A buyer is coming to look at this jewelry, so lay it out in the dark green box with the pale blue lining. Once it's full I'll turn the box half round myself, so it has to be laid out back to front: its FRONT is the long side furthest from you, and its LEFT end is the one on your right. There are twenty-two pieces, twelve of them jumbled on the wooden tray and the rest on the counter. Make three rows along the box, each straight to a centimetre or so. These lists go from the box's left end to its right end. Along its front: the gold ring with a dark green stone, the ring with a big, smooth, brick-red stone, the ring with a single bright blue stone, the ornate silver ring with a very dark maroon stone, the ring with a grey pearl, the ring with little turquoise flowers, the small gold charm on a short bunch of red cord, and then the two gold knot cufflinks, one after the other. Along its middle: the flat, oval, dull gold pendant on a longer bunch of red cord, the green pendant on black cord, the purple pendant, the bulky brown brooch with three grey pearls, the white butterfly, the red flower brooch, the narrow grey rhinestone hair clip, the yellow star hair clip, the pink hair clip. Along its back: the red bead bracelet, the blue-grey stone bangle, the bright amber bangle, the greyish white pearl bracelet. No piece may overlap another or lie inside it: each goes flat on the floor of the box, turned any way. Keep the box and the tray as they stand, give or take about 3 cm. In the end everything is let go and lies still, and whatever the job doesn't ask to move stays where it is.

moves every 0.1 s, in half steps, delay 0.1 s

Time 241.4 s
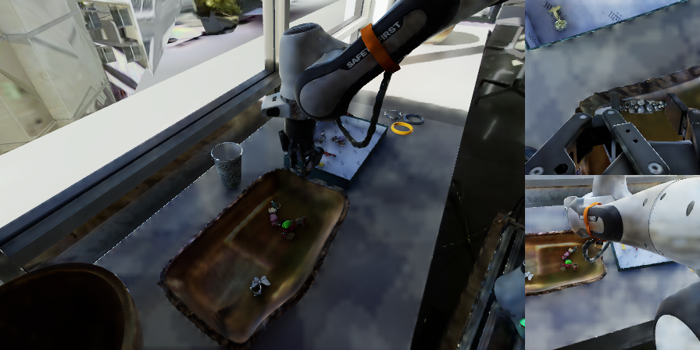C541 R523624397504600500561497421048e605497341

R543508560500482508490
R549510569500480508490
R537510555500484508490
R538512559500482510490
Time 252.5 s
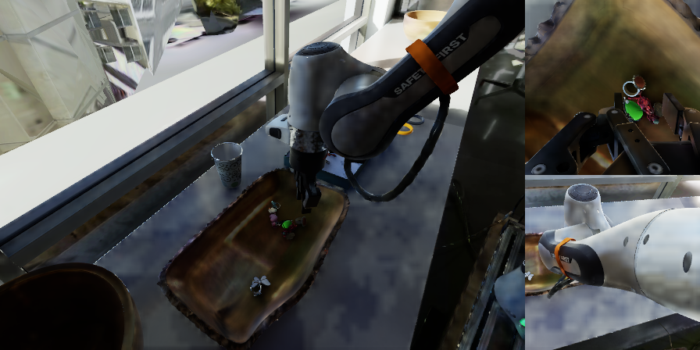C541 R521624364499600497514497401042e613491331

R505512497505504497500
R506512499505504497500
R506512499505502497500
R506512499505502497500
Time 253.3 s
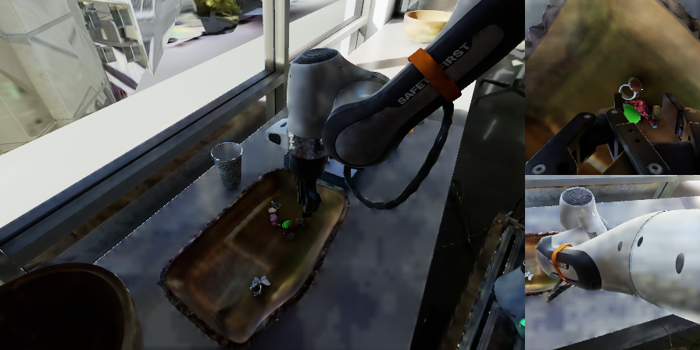C541 R521626363501600499512499401042e612492330

R501498506
R501498504
hold
hold
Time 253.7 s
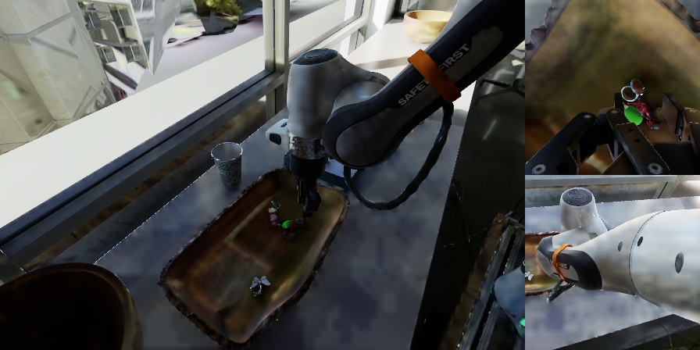C541 R522626363501600500511500401042e612492330

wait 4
R499504502500482500500
R499508504500466502500
R497514505500454502500
R497520505498448500500
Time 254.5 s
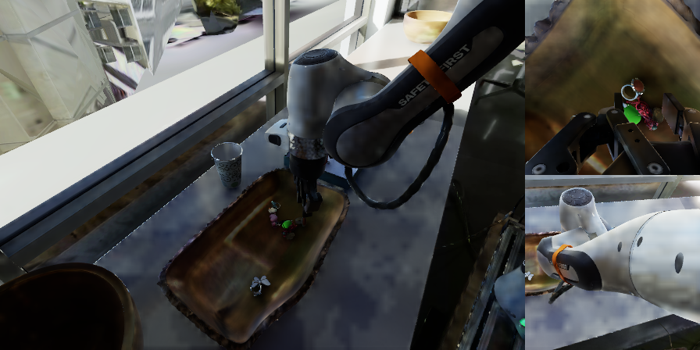C541 R521626364500600500523500403042e611492331

R499524506498446500500
R498526509498444500500
R496526511500444500500
R496526511500444500500
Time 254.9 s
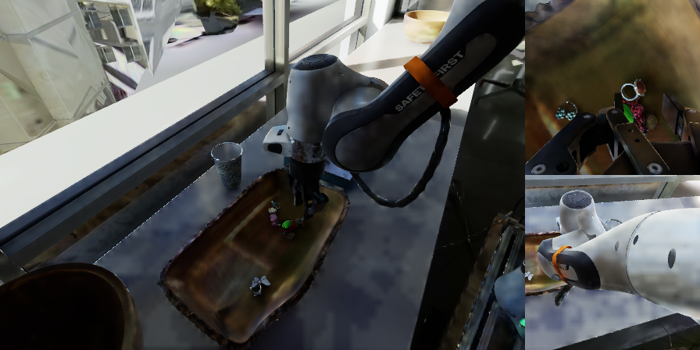C541 R521629364500600500548500412042e610493331

R496532511500460500500
R498536509498476500500
R497538507498486500500
R497536507498492499500
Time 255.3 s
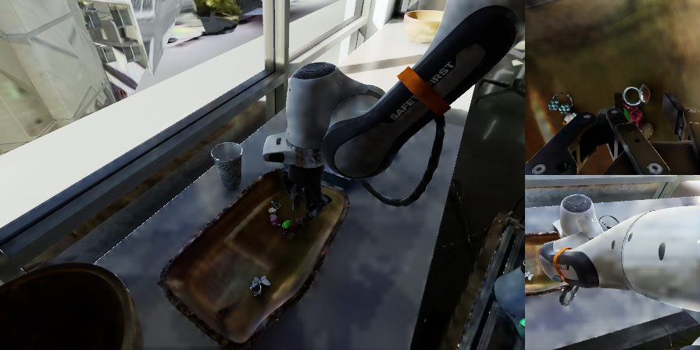C541 R521632364500600500561500420042e608493333

R499532506
R497528507
R496522507
R496518509
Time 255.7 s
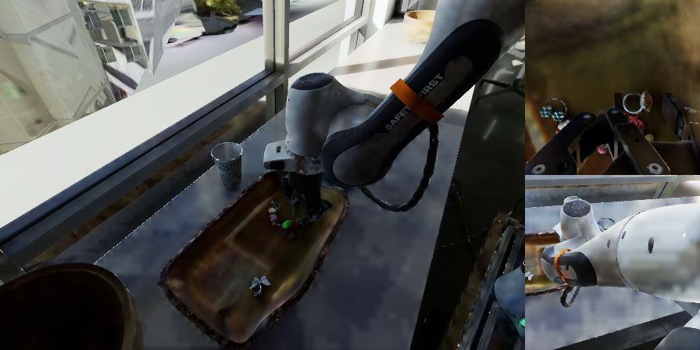C541 R521636364501600500562500422042e605495334

R496516509
R498514509
R500514508
R499512506
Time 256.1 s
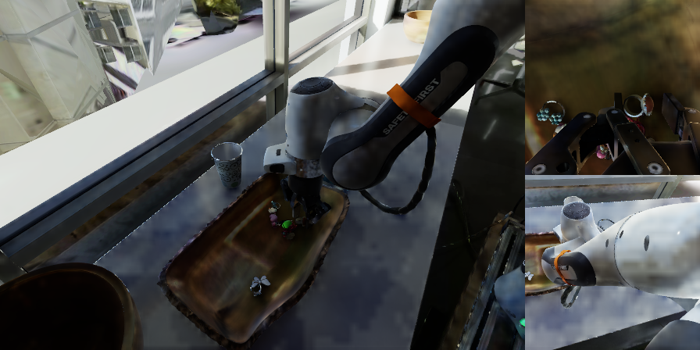C541 R521638364501600500562500422042e604495335

R499508506
R500506508
R500506508
R498506509
R500506508
R499504506
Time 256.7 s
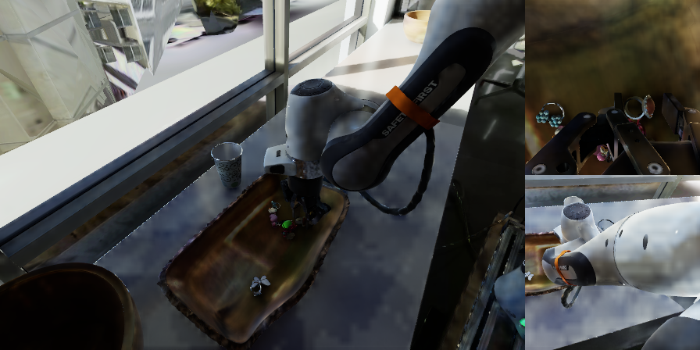C541 R521639364501600500562500422042e604496335

R497504503
R496502499
R495500497
R495498497
